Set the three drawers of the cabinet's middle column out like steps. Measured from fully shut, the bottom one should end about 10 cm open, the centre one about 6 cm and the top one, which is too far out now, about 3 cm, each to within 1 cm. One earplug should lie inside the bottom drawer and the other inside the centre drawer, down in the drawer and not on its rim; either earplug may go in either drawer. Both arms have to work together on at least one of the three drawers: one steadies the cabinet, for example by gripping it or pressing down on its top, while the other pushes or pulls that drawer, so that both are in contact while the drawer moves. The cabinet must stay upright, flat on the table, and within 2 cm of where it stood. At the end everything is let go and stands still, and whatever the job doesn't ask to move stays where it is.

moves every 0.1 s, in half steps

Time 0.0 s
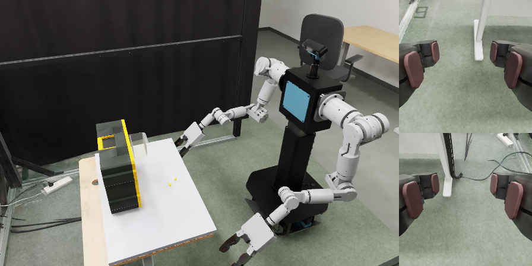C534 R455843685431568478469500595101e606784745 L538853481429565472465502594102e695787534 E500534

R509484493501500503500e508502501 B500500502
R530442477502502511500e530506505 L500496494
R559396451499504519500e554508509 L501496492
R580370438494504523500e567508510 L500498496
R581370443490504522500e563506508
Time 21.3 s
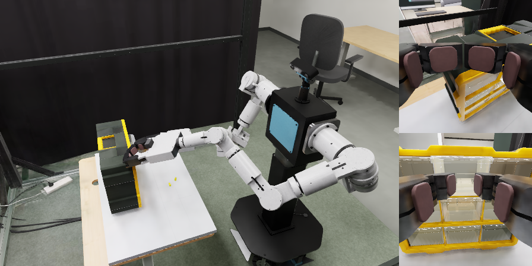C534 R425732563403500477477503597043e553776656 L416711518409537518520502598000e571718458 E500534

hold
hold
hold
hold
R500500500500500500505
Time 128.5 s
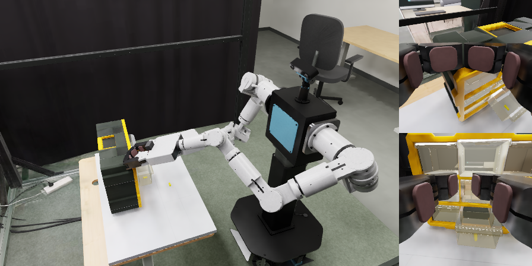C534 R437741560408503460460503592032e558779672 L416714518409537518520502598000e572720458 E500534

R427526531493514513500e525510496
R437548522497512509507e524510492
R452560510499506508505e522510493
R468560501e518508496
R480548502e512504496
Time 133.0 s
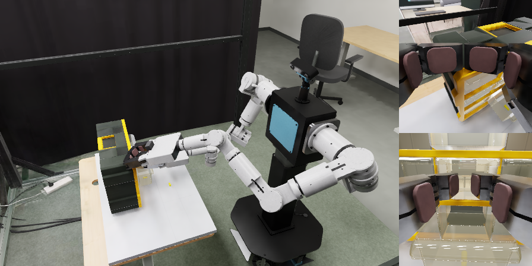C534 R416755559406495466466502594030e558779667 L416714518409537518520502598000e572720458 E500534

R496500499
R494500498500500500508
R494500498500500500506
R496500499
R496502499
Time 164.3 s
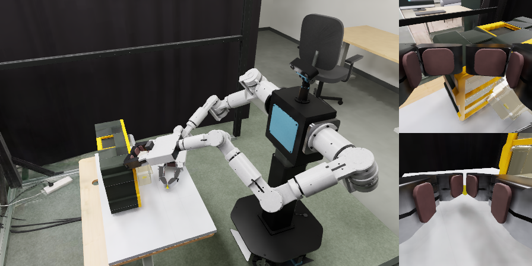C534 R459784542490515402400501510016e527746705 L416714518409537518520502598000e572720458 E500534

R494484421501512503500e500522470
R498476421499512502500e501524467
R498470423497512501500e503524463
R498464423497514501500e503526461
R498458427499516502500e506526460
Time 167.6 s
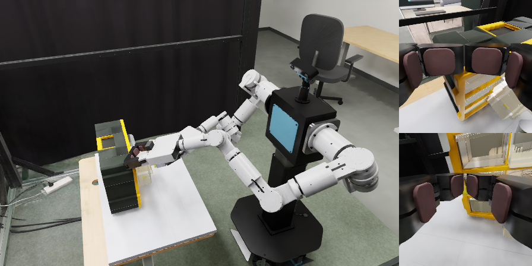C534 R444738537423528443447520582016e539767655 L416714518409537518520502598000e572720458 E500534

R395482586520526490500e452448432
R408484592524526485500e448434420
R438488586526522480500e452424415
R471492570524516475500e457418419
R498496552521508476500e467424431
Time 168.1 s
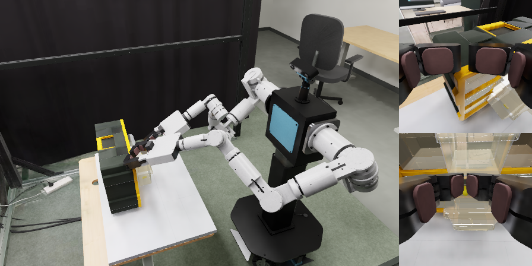C534 R427738560421554470467505594016e527750636 L416714518409537518520502598000e572720458 E500534

R514498533516502480500e480442448
R514496515508500488500e488462468
R508496503e496486488
hold
hold
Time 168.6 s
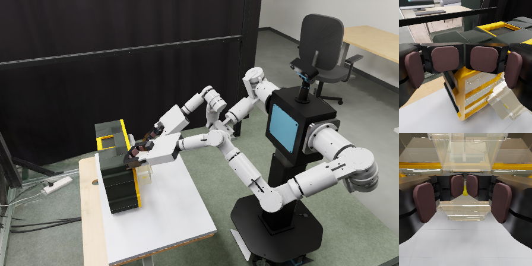C534 R429737564425561473468502595016e524742629 L416714518409537518520502598000e572720458 E500534

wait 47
R490508499501500498500
R482516496501500496500
R482522498
R482518498501500496500e481490525
R482516498e476484525
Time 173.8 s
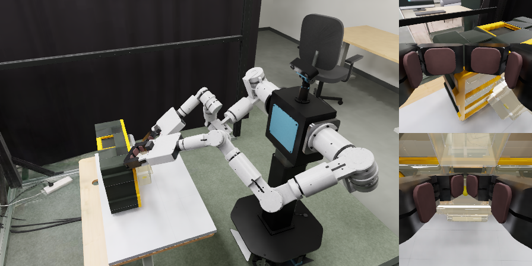C534 R425742563428564474468503595016e522741631 L416714518409537518520502598000e572720458 E500534

R482508504
R487510502501502498500
R488512498
R488510498
R490510499501500498500e489490513
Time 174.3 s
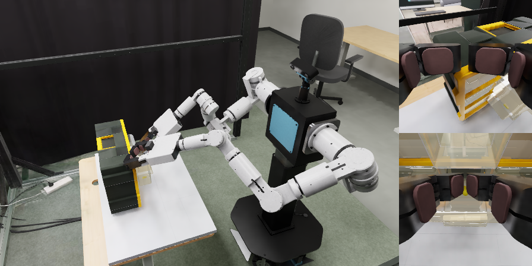C534 R422744562429565474468502595016e521740633 L416714518409537518520502598000e572720458 E500534

R492510499e487488512
R491506501
R492506499501500498500
R492506499
R494504500
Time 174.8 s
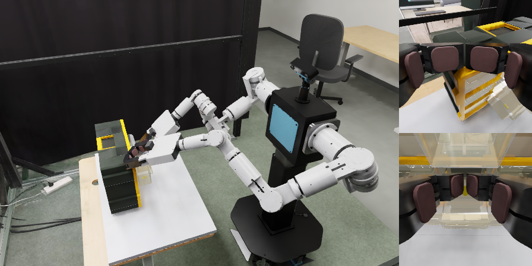C534 R420746561429566475468502595016e519739635 L416714518409537518520502598000e572720458 E500534

R494506498
R494506498501500498500
R496504501e492490506
R496504501
R495502502
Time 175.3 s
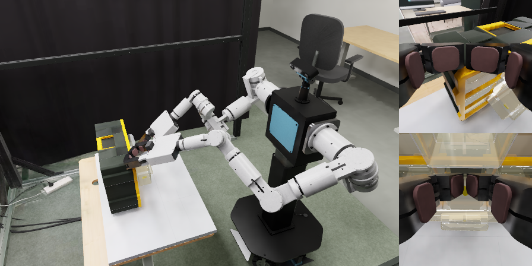C534 R418747561430567475468502595016e518738636 L416714518409537518520502598000e572720458 E500534

R498504499
R500506500
R500506500
R500506500
R498506499
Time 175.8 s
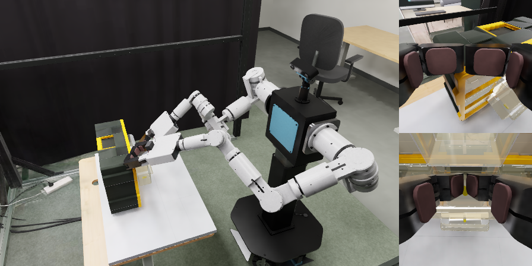C534 R418748561430567474468502595016e518738636 L416714518409537518520502598000e572720458 E500534

R498506499
R500504500
R499506502
R499506502
hold
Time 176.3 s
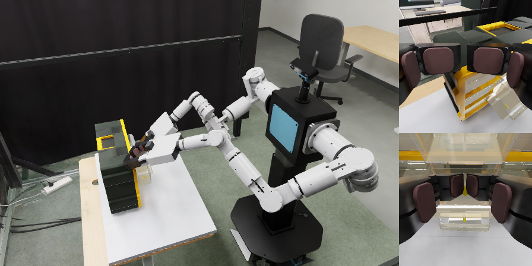C534 R418750561430567475468502595016e519739636 L416714518409537518520502598000e572720458 E500534

hold
hold
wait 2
R500500500500500500522
R500500500500500500522
R500500500500500500509
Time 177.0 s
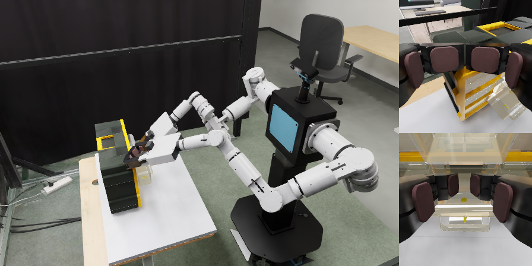C534 R418749561430567474468503595028e519739636 L416714518409537518520502598000e572720458 E500534

R500500500500500500506
hold
hold
hold
hold
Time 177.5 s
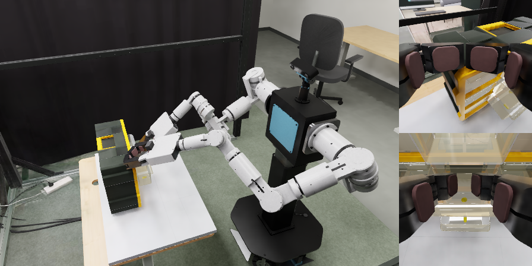C534 R418749561430567474468503595034e519739636 L416714518409537518520502598000e572720458 E500534

hold
hold
R500488500
R502476501
R502482501
R508486503
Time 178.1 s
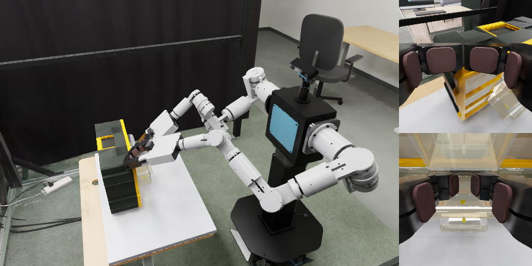C534 R418747562430567475468502595031e518737636 L416714518409537518520502598000e572720458 E500534

R518484504499500502500
R520482505499500504508
R521482505499500504500
R520486505
R517486506499500504500
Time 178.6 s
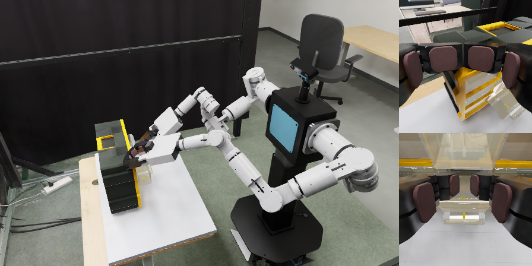C534 R423742563428564474468502595033e518738636 L416714518409537518520502598000e572720458 E500534

R519484507496502505507
R521484507497502503505
R521484506499500504500
R518484504
R510494501
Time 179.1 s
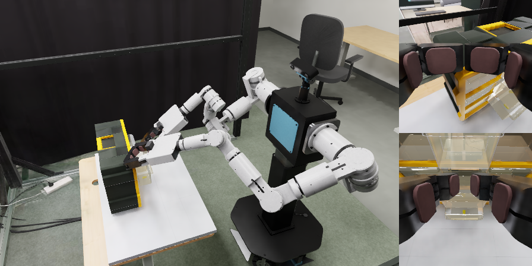C534 R428738565426562474468502595034e519740636 L416714518409537518520502598000e572720458 E500534

R502498501500500500508
hold
hold
hold
R500500500498500499506
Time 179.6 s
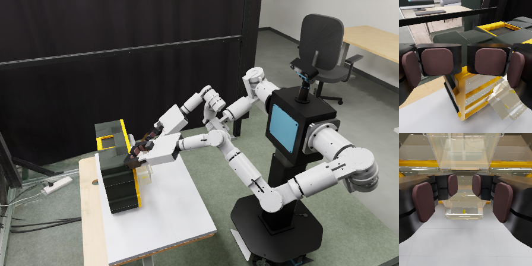C534 R428738565426562474468502595038e519740636 L416714518409537518520502598000e572720458 E500534

R500500500498500499505
hold
hold
R500500500500500500505
R500500500500500500507
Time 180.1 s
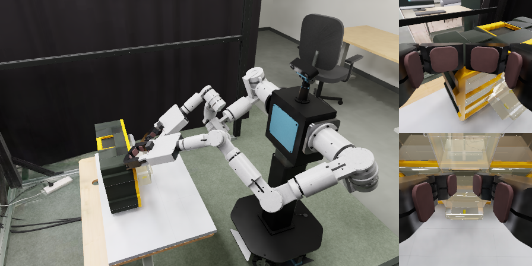C534 R428738565426562474468502595039e519740636 L416714518409537518520502598000e572720458 E500534

hold
hold
hold
R500502500500500500508
hold
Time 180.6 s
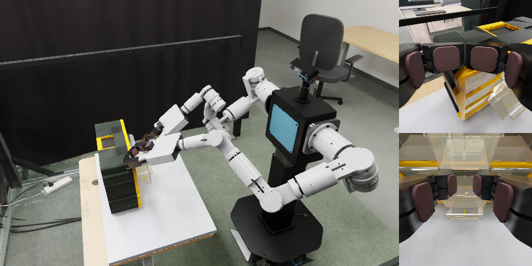C534 R428738565426562474468502595037e519740636 L416714518409537518520502598000e572720458 E500534

hold
hold
R500500500500500500505
R500500500500500500506
hold
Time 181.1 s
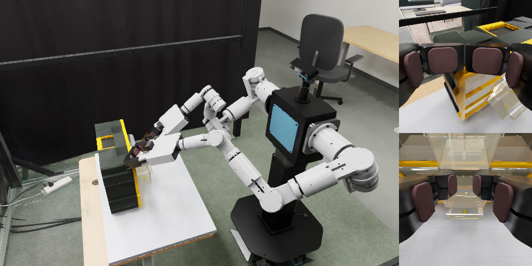C534 R428738565426562474468502595035e519740636 L416714518409537518520502598000e572720458 E500534

hold
hold
R500502500500500500508
hold
hold
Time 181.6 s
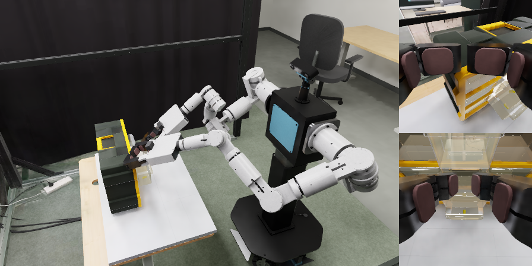C534 R428738565426562474468502595032e519740636 L416714518409537518520502598000e572720458 E500534

hold
R500500500500500500506
R500500500500500500507
hold
hold
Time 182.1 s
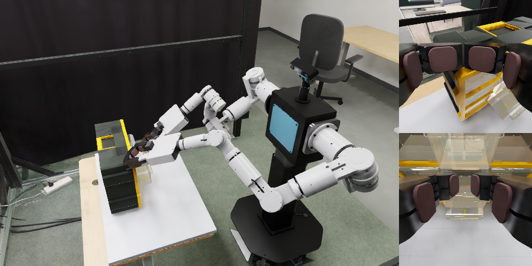C534 R428738565426562474468502595031e519740636 L416714518409537518520502598000e572720458 E500534

hold
R500500500500500500507
hold
hold
hold
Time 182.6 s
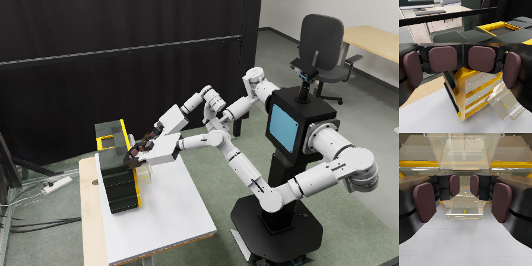C534 R428738565426562474468502595032e519740636 L416714518409537518520502598000e572720458 E500534

R500500500500500500507
R500500500500500500506
hold
hold
hold
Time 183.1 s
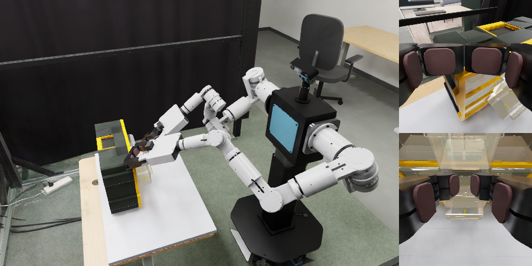C534 R428738565426562474468502595035e519740636 L416714518409537518520502598000e572720458 E500534

R501502498500500500507
hold
hold
hold
R500500500500500500506
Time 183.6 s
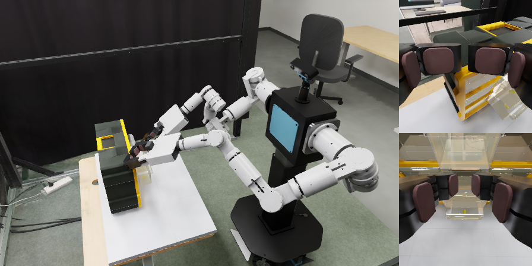C534 R428738565426562474468502595037e519740636 L416714518409537518520502598000e572720458 E500534

R500500500500500500506
hold
hold
hold
R500500500500500500508
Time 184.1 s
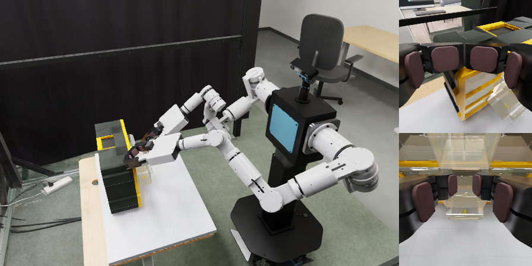C534 R428738565426562474468502595038e519740636 L416714518409537518520502598000e572720458 E500534

R500500500500500500505
hold
hold
R500502500500500500505
R499500502500500500506
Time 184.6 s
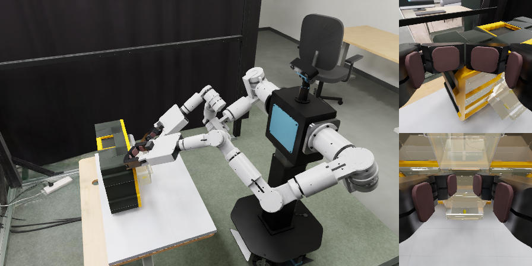C534 R428738565426562474468502595039e519740636 L416714518409537518520502598000e572720458 E500534

hold
hold
hold
R500502500500500500507
R500502500500500500505
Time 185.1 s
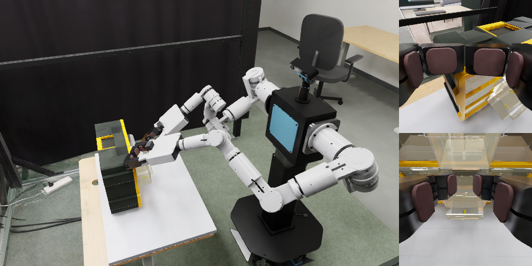C534 R428738565426562474468502595039e519740636 L416714518409537518520502598000e572720458 E500534

hold
hold
hold
R500500500500500500506
hold
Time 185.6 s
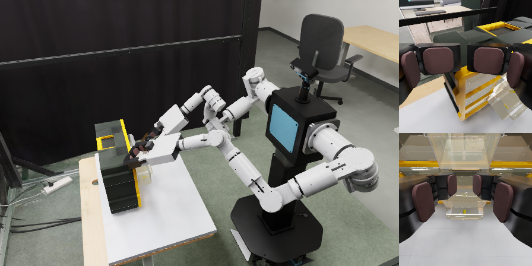C534 R428738565426562474468502595036e519740636 L416714518409537518520502598000e572720458 E500534

hold
hold
R500500500500500500509
hold
R512502502
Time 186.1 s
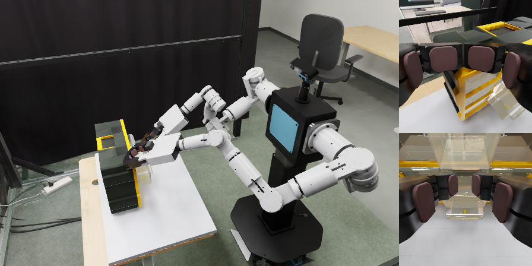C534 R429738565426562474468502595033e520740636 L416714518409537518520502598000e572720458 E500534

R523502506499500502500
R527502508499500502506
R527504508499500502506
R525504507
R525506507
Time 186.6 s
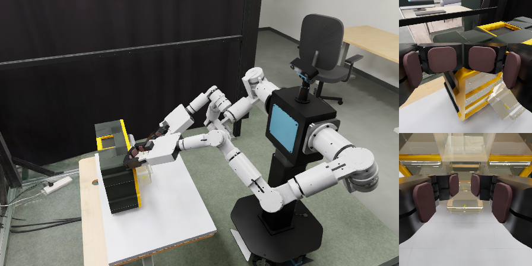C534 R435738568425561473468502595031e522744636 L416714518409537518520502598000e572720458 E500534

R521510506499500504500
R517518506497500508508
R518526504498500506500
R515526505498500506500
R508528503
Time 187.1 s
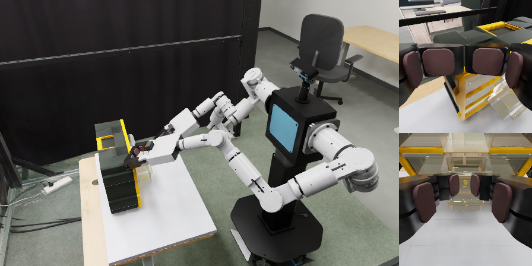C534 R440743568422556472468503595032e527752641 L416714518409537518520502598000e572720458 E500534

R501530503499500504506
R499530502498500506507
R499534502500500506500
R499534502
R500532500499500504500e534536517
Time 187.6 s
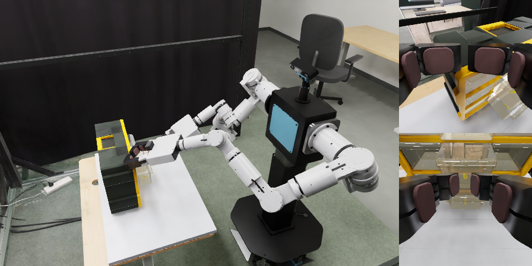C534 R440750568419551471468502595035e532760647 L416714518409537518520502598000e572720458 E500534

R499522502499500504507e533532510
R496524499
R487518495
R486516497
R488516498500500500506
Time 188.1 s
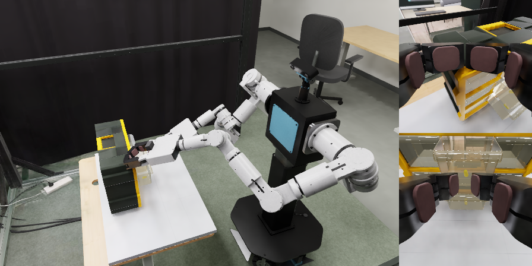C534 R438754567419550471467502594036e536764649 L416714518409537518520502598000e572720458 E500534

R490510499500500500507
R490506499e509506493
R487502495e508504490
R489502494
R489500496500500500507
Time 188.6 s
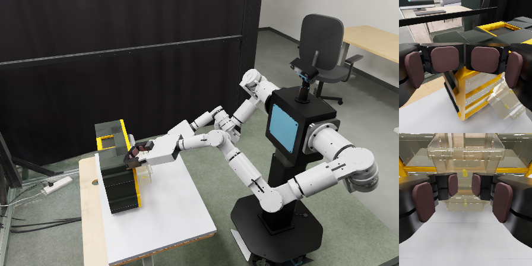C534 R435756567419550471468502595037e537765649 L416714518409537518520502598000e572720458 E500534

R488500498500500500506
R490500499
R492500497
R492500497500500500505
R492500497500500500507
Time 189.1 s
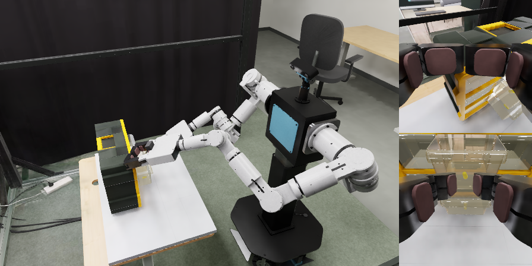C534 R432756566419550471468502595039e536764648 L416714518409537518520502598000e572720458 E500534

R494500500
R494500498
R494500498
R494500498500500500507
R494500500
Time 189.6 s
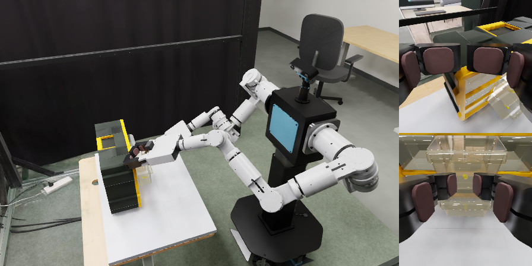C534 R431756565419550471468502595037e536764648 L416714518409537518520502598000e572720458 E500534

R496500501
R496500499
R494500498500500500508
hold
R498500499
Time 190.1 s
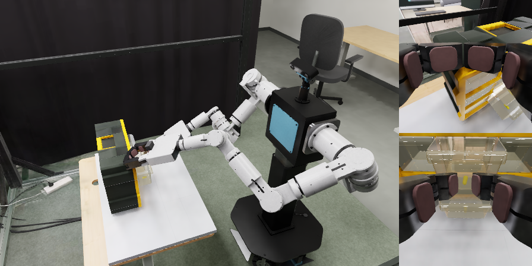C534 R430756565419550471468502595032e535763648 L416714518409537518520502598000e572720458 E500534

R496500499
R494500498500500500506
R496500499500500500505
hold
hold
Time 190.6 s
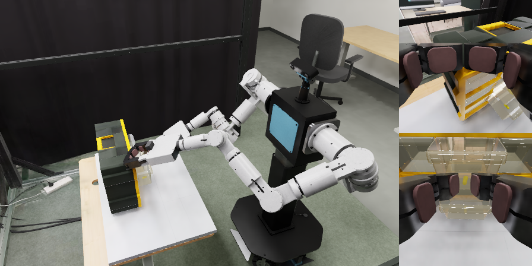C534 R429756564419550471467502595031e535763648 L416714518409537518520502598000e572720458 E500534

hold
R500502500500500500507
hold
hold
hold
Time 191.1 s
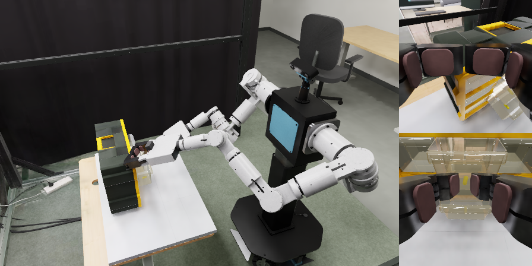C534 R429756564419550471467502595033e535763648 L416714518409537518520502598000e572720458 E500534

R500500500500500500506
R500500500500500500505
hold
hold
hold
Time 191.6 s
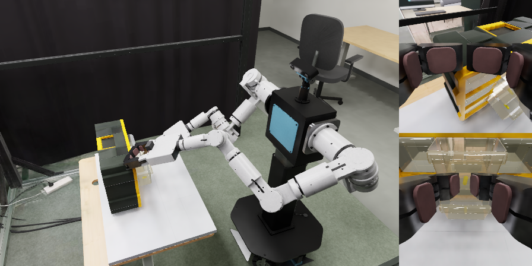C534 R429756564419550471467502595034e535763648 L416714518409537518520502598000e572720458 E500534

R500500500500500500509
R500500500
hold
hold
R500500500500500500508
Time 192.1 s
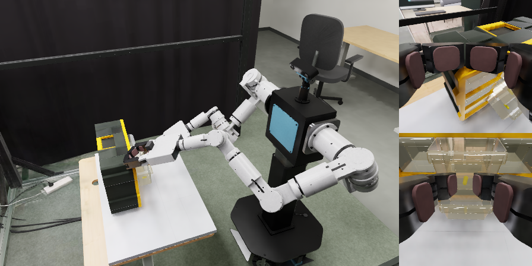C534 R429756564419550471467502595039e535763648 L416714518409537518520502598000e572720458 E500534

R500500500
hold
hold
R500502500500500500506
R500502500500500500507
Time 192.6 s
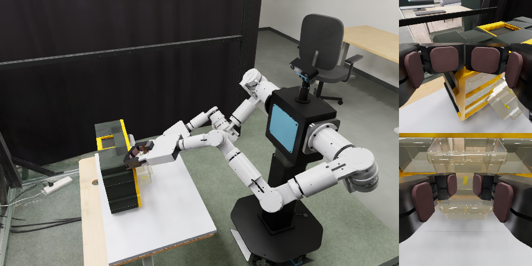C534 R429756564419550471467502595039e535763648 L416714518409537518520502598000e572720458 E500534

hold
hold
hold
R500500500500500500507
hold
